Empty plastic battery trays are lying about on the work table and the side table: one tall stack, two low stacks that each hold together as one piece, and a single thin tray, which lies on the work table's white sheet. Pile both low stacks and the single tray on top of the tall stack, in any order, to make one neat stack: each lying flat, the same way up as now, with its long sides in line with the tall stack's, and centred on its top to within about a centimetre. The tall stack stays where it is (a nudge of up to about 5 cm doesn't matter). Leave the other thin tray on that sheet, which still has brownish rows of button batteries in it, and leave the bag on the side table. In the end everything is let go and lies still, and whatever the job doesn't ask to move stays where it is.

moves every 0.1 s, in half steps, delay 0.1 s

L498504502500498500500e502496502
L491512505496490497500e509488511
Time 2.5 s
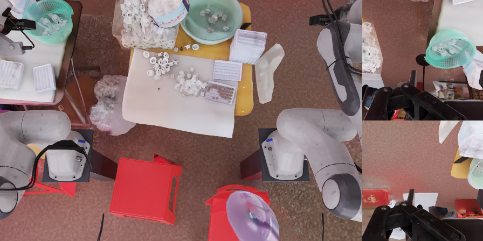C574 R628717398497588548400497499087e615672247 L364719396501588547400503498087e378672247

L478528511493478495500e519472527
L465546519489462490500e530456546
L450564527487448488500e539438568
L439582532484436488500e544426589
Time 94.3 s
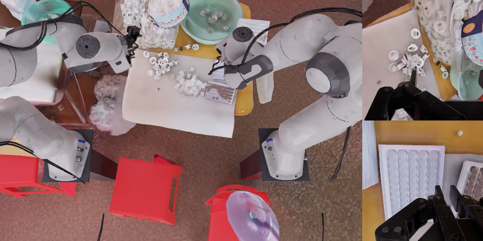C574 R558803385501600499489499401017e603650328 L460754399527582550539443573086e370647300

R498512498501504504500
R498512498501504504500
R498512498501504504500
R498512498501504504500
R498512498501504504500
R498512498501504504500
R501512496
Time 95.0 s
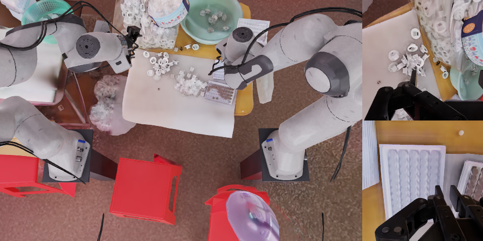C574 R558803385501600500489500401017e602650328 L460754399527582550539443573086e370647300

R503510492
R503510490
R503510490
R503510490
R503510490
R503510490
R503510490
R503510490
R503510490
R503510490
R503510490
R503510490
R503510490
R503510490
R503510490
R505514493
R505516495
R505518497
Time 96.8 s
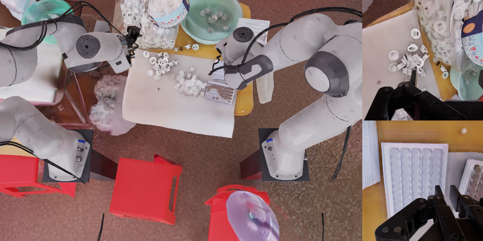C574 R557803386500600501489501401017e602650328 L460754399527582550539443573086e370647300

R506522497
R506524497
R507526495
R507528493
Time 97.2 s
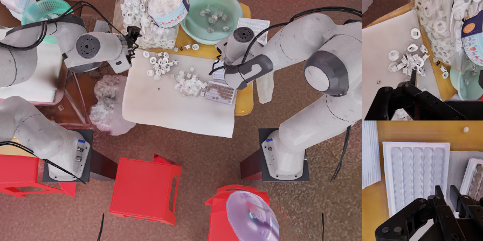C574 R557803387499600501488501401017e602650329 L460754399527582550539443573086e370647300

R507532491
R507534491
R508536489
R508538489
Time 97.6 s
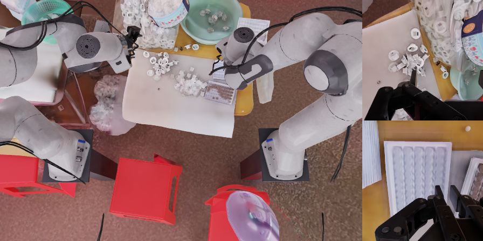C574 R557804387499600502488502401017e602650329 L460754399527582550539443573086e370647300

R508538487
R508540487494502497500
R510540487494502497500
R510540485494502497500
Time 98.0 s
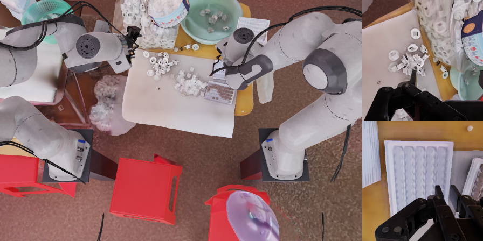C574 R557804388499600503489502401017e602650330 L460754399527582550539443573086e370647300

R508538485494504497500
R508538485494504497500
R508538483494504499500
R510536483492504499500
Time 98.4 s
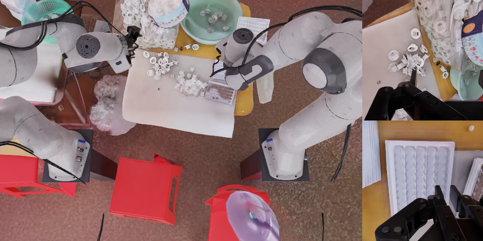C574 R557805388499600503489503401017e602650330 L460754399527582550539443573086e370647300

R510536483492504499500
R510536483492504499500
R511536481492502499500
R511536481492502499500
R511536481492502497500
R511536481492502497500
R511536481492502497500
R511536481492502497500
R500500500500500500500
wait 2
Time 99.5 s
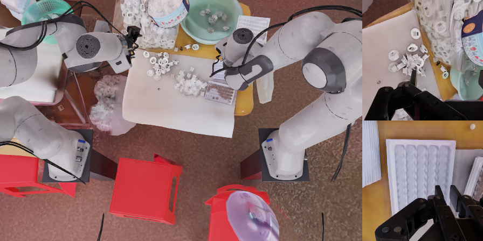C574 R556804388499600504489503401017e602650330 L460754399527582550539443573086e370647300

R503502496
R503502496
R503502496
R503504496
R503504496
R503504496
R503504496
R503504496
R503504496
R503504496
R503504496
R503504496
R503498496
R503494496
R503488494
R503484494
R505482493502500498500
R508480489
R510480483511502495500
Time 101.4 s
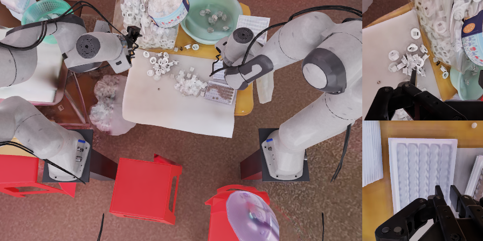C574 R556804389499600504489504401017e602650330 L460754399527582550539443573086e370647300

R513482478517502494500
R513482480517504494500
R513482482516504498500
R512482485516504498500
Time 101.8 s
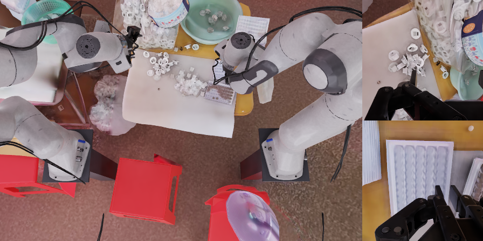C574 R557804387502600508489508401017e602650330 L460754399527582550539443573086e370647300

R512486489514504500500
R510490489512504500500
R507494491508504501500
R505496493506504503500
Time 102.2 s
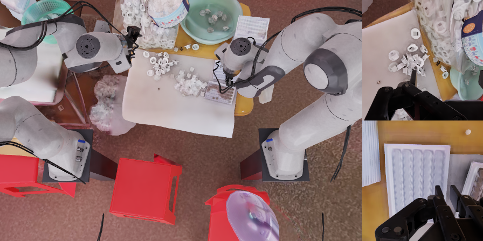C574 R558805386503599513489513401017e603650329 L460754399527582550539443573086e370647300

R503496494506504503500
R503494496504504503500
R501494496
R501492496
